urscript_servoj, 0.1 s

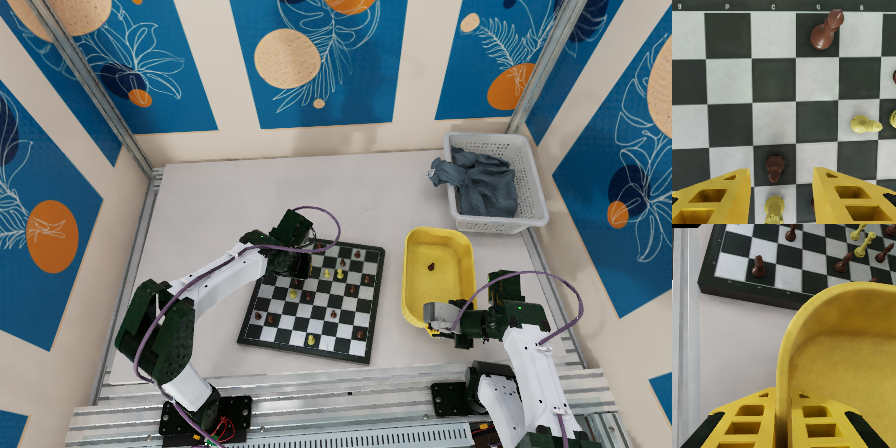R joints -10 45 28 -62 -47 -93, 143 -209 104, 27 70 -67, 96 -15 23, 5. L joints -36 96 68 -40 -6 -21, 315 96 90, 34 -13 -93, -24 -97 5, 29. Camera -138 4 954, 55 -1 -83, -5 -100 -2
servoj([-0.1786, 0.7855, 0.4897, -1.0799, -0.8260, -1.6286]) # right
rq_move(241) # right
servoj([-0.6289, 1.6776, 1.1804, -0.7046, -0.1017, -0.3745]) # left
rq_move(174) # left

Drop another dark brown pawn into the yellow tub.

rq_move(255) # right
servoj([-0.6290, 1.6813, 1.1796, -0.7177, -0.1005, -0.3718]) # left
